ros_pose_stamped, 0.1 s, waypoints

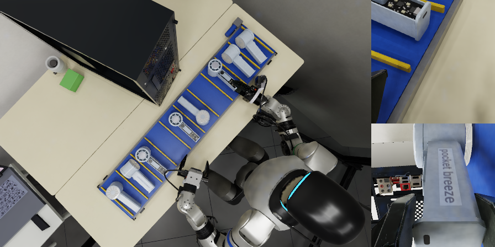R 328 -209 61, 98 16 -7, -7 2 -100, 39. L 227 123 68, 39 -78 -49, -90 -44 -1, 82. Camera 329 79 867, 4 -4 -100, -73 -69 0
right_pose: {position: {x: 0.3278, y: -0.2088, z: 0.0610}, orientation: {x: -0.551, y: 0.481, z: -0.434, w: 0.526}}
right_gripper: {position: 0.0388}
left_pose: {position: {x: 0.2268, y: 0.1231, z: 0.0681}, orientation: {x: 0.731, y: -0.458, z: 0.432, w: 0.262}}
left_gripper: {position: 0.0817}

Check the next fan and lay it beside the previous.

right_pose: {position: {x: 0.3045, y: -0.2083, z: 0.0560}, orientation: {x: -0.560, y: 0.480, z: -0.431, w: 0.519}}
right_gripper: {position: 0.0503}
left_pose: {position: {x: 0.2269, y: 0.1231, z: 0.0682}, orientation: {x: 0.731, y: -0.458, z: 0.432, w: 0.262}}
left_gripper: {position: 0.0818}
